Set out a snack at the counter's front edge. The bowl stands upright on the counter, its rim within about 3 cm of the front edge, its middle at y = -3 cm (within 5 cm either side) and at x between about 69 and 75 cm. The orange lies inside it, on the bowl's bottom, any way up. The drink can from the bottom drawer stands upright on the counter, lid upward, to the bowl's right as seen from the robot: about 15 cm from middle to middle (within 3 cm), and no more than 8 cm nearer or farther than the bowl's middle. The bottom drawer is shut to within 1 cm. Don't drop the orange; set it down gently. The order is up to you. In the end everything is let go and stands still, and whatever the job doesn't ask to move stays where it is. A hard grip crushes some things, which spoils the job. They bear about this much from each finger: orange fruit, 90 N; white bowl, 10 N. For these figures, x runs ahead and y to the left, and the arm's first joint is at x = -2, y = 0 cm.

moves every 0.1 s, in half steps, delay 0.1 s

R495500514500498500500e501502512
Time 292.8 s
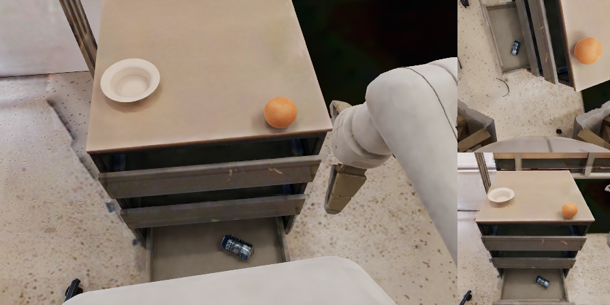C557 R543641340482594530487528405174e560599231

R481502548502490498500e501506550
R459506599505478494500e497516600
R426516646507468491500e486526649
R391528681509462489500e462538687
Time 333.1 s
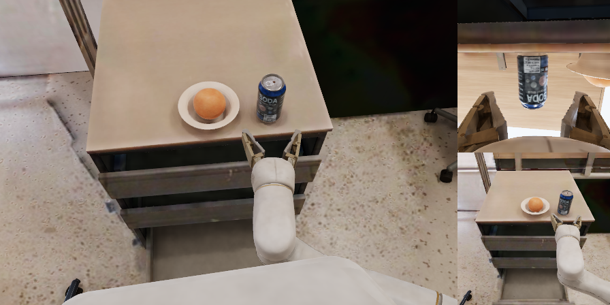C557 R525672379502506600600501498104e587636250

R498496458490500499500
R502490458492500497500
R500492476
R502492480498500500500
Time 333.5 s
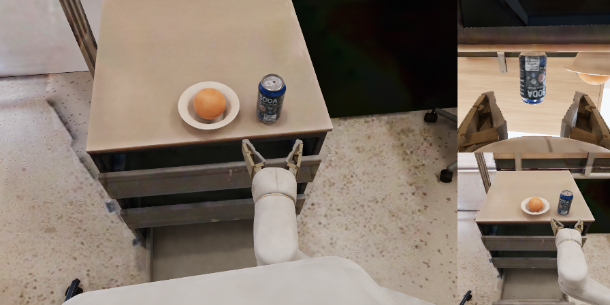C557 R525672372502512599600500498104e586631242

R498496478496500500500
R500494476496500500500
R500494482
R499494486498500500500
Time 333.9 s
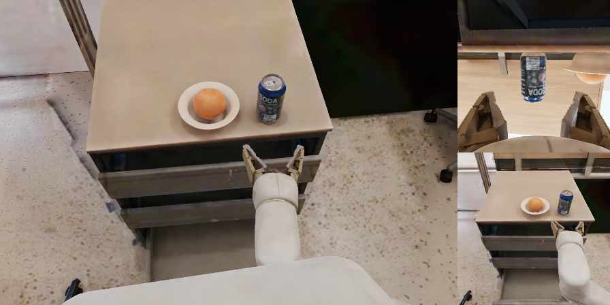C557 R525672368502514599600500498104e584628237

R497496486
R497494486498500500500
R499496488496500500500
R499496488
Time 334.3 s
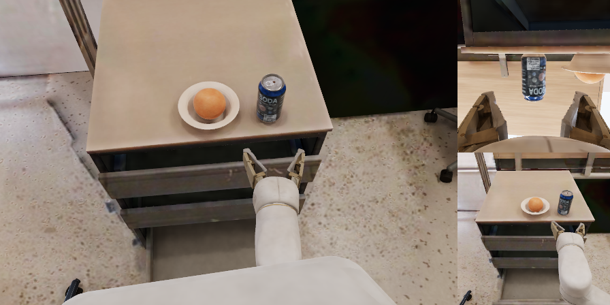C557 R525672365502517599600501498104e583627234

R499496492
R498496496
R498496500
R498496500
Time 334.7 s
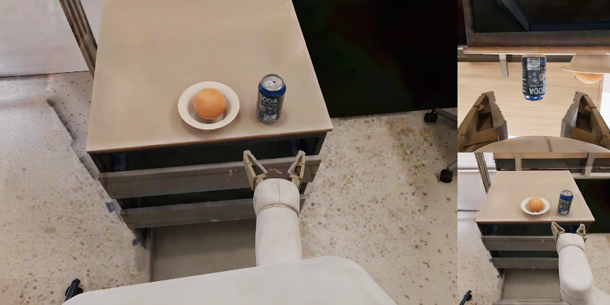C557 R525671364502517598600500498104e583626232

R498496500
R498496500
R498496500
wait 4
R504516504498500502500e505506509
R513558513491502505500e521528532
R524626526483502510500e542562566
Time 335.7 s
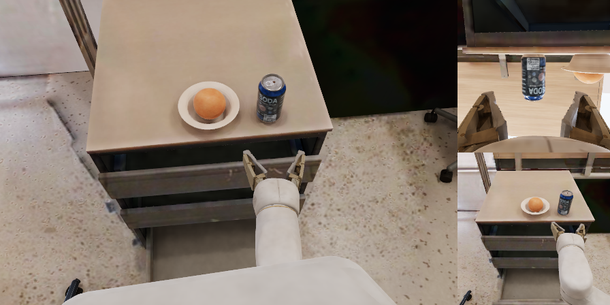C557 R526673365502518598600501498104e584627234

R525694534473502514500e557598602
R513760529464502515500e558628628
R489812511457498514500e546656647
R480708498471496509500e523602595
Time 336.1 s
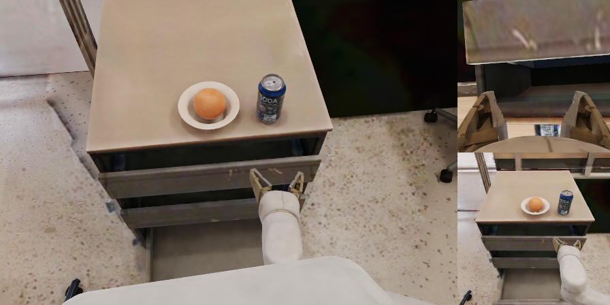C557 R530713370502537593600508495104e592645252

R466726475467496505500e511614597
R453800441458494502500e498656624
R453736445466492503500e497622594
R444730416464490499500e482624587
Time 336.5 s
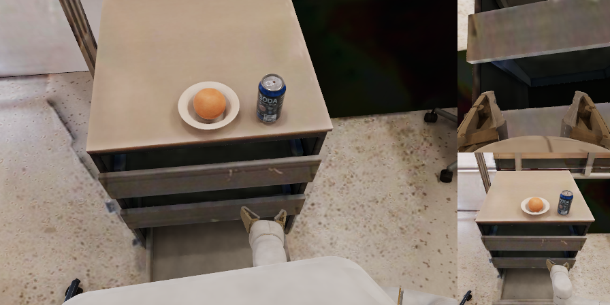C557 R525762364498558581599510495104e595671274

R441776376458486494500e465654597
R448712395466488497500e471620572
R455684379469486493500e464610559
R462702350465484489500e452626560
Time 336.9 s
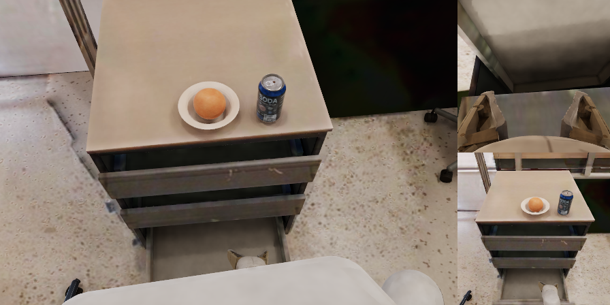C557 R516805346495575566600506501104e590695289

R459712317461480488500e444638557
R472650351471482491500e452604540
R485588404482488494500e470564521
R494536457494496497500e485530509
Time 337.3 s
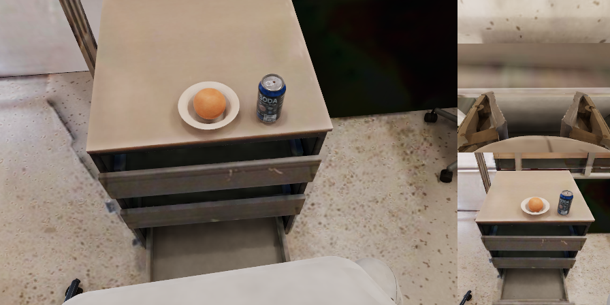C557 R510838317494587548599500511104e582714298

R497512486
R499504494
R499504494
R501504494
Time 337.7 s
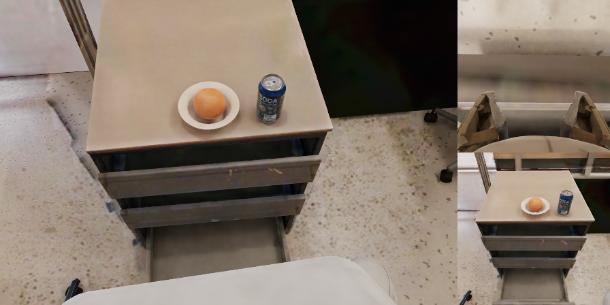C557 R510841314494588547599500512104e580718299

R501504494
R500502496
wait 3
R500524500
R500550500
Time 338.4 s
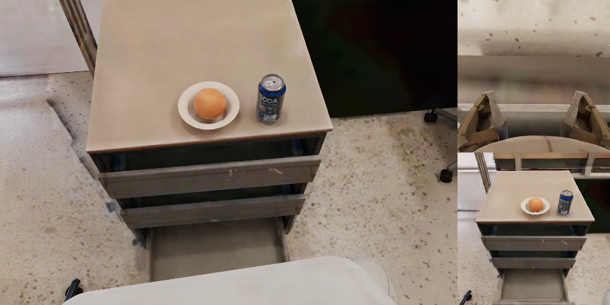C557 R510841314494588547599500512104e580719299

R497566506498498500500
R497566514
R497544534
R496524546
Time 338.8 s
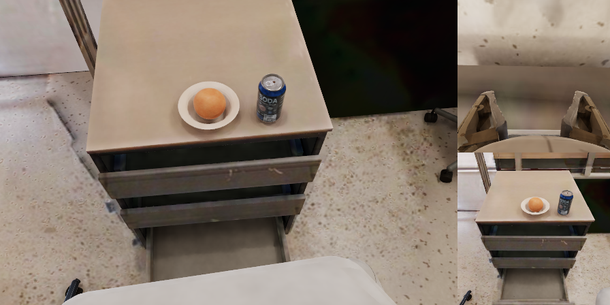C557 R509853316494588547599500513104e577725300

R494506560
R494498568
R493496576504500498500
R492492588510500499500
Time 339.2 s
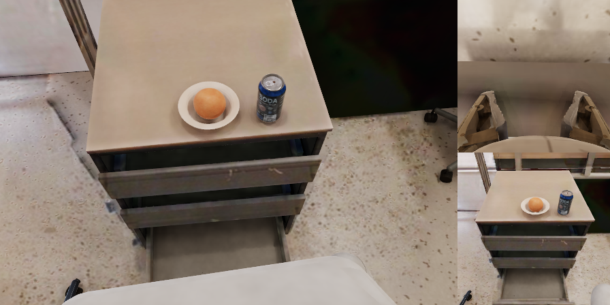C557 R508856325494589545599500513104e573725304

R492490590510500501500
R492492586508500501500
R494492586508500499500
R494492586508500499500
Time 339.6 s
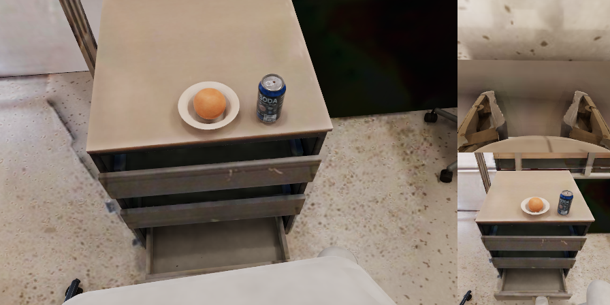C557 R506856340494587549599500512104e569723307

R492492586508500501500
R492492586508500501500
R492492584508500501500
R492492584508500499500
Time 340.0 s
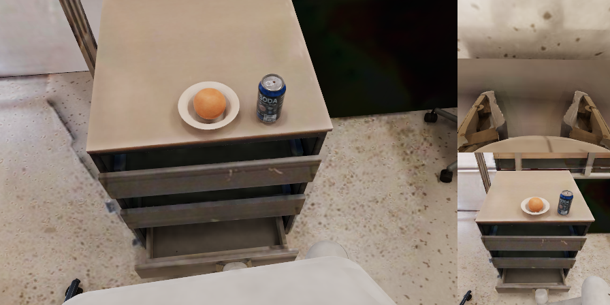C557 R505856354493585552599500512104e565722311

R497490556
R495490550
R495494550504498500500
R495492556506498501500
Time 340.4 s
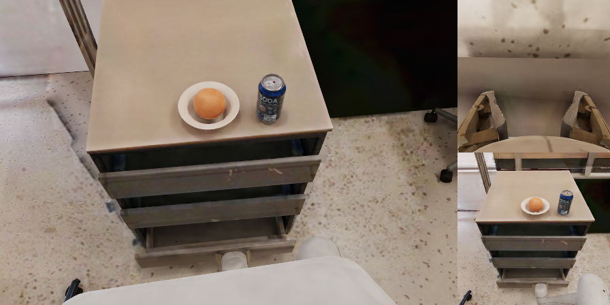C557 R504856364493584554599500512104e561722314

R496490540
R497494530
R497494530
R499492534504500500500
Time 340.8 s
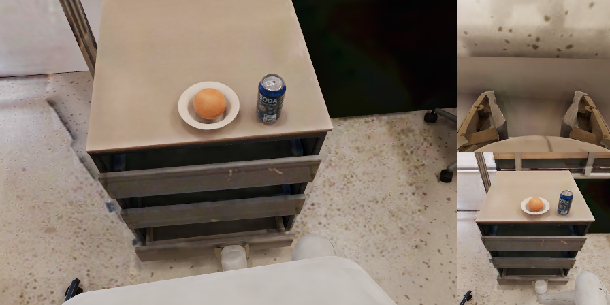C557 R503856370493583555599500513104e559722315

R499492530
R500492526
R500494524
R498494522504500500500
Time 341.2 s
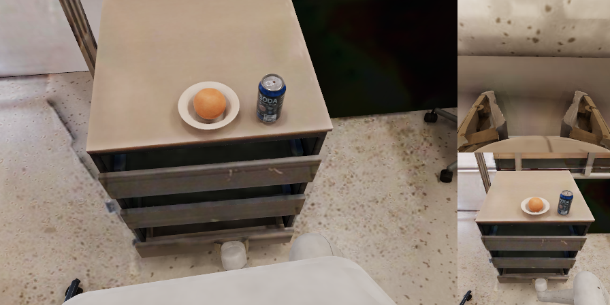C557 R503856374493582556599500513104e557722316

R498494522
R498494522
R499494516
R499494512
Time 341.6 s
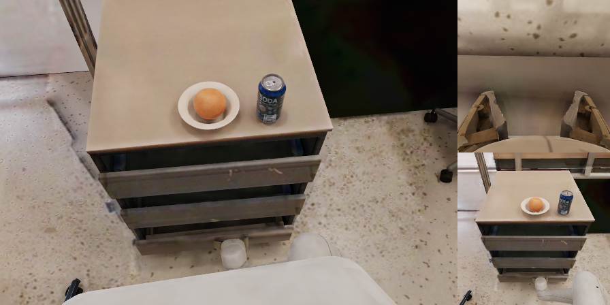C557 R503855376493582557599500513104e556722316

R499494508
R499494508
R499494508
R499494508
R499494508
R499496508
R501496506
R500496504
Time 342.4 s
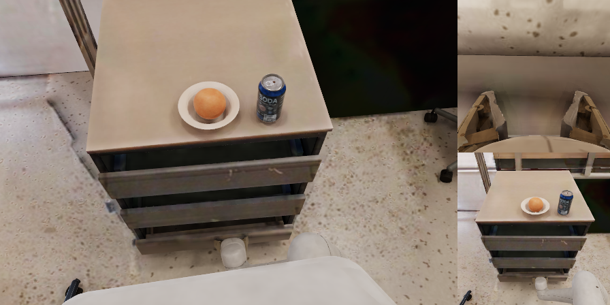C557 R503855377493581558599500513104e556722317

hold
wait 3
R500500504
R499500508
R499500512
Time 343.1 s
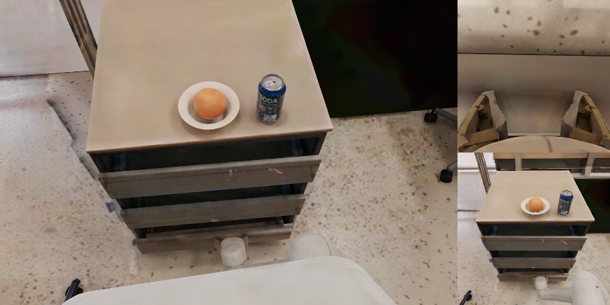C557 R502855378493581558599500513104e556721317

R499500512
R499500512
R499500512
R499500512
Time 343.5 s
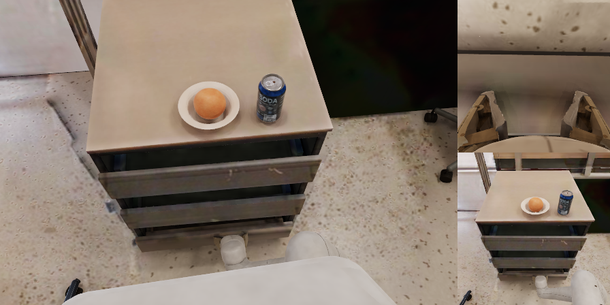C557 R502855380493581558599500513104e555721317

R499500512
R499500514
R500498518
R500500500500500500500
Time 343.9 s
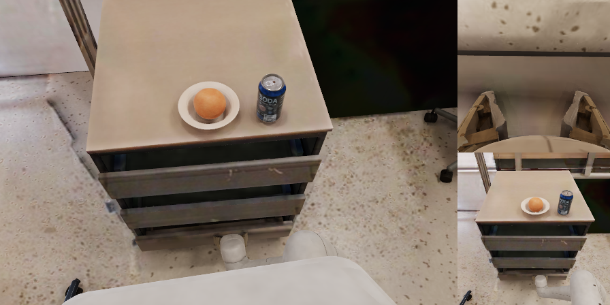C557 R502855380492582557599501512105e554721318

R500500500
R500500500
hold
R501488484
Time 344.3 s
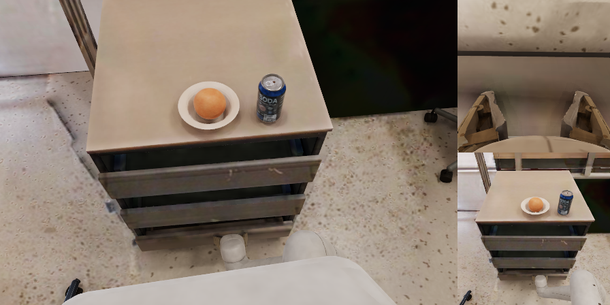C557 R502856380493582557599500512105e554721318

R505476468
R510454441
R511438423
R509458451
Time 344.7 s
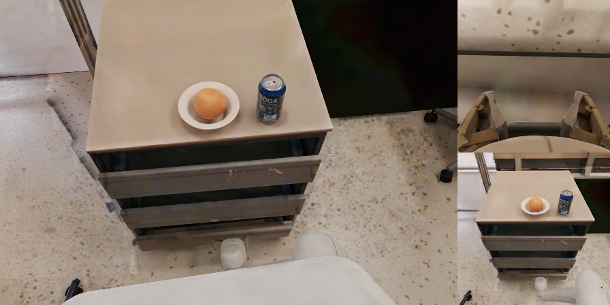C557 R503848373493582557599500513105e559717316

R506488482
R501504492
R499504492
R501506492
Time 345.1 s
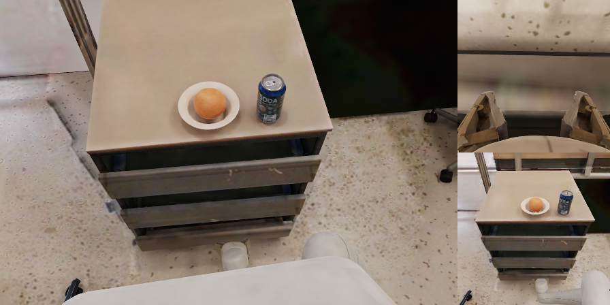C557 R503844369493581558599500513105e563714314

R501506494
R501504494
R501504494
R500502496
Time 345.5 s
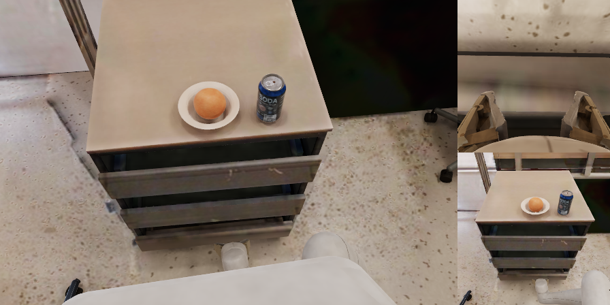C557 R503845369493582557599500513105e563714314

hold
hold
hold
hold
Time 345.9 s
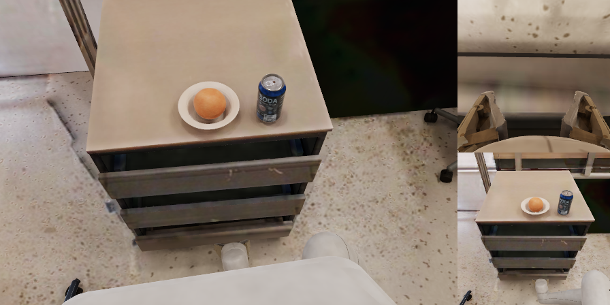C557 R503845368493582557599500512105e563714314

hold
hold
hold
hold
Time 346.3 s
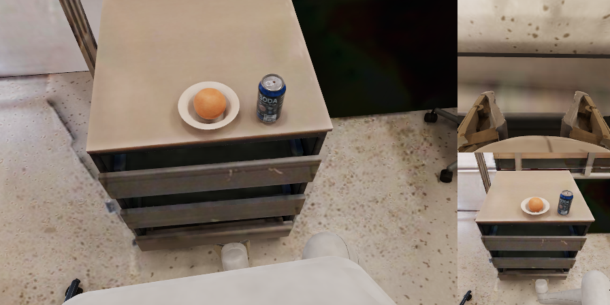C557 R503845368493582557599500512105e563714314

hold
hold
hold
hold
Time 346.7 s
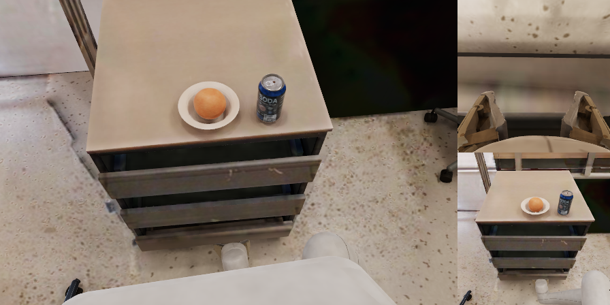C557 R503845368493582557599500512105e563714314

done
